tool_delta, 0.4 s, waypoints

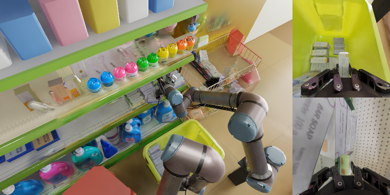R 88 990 855, -27 48 83, -29 -87 41, 47. L 256 1333 359, 26 96 8, 52 -7 -85, 35. Camera 1584, 0 81 58, 100 0 0

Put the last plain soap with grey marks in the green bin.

R490477464501500499499 L470495615498467497465
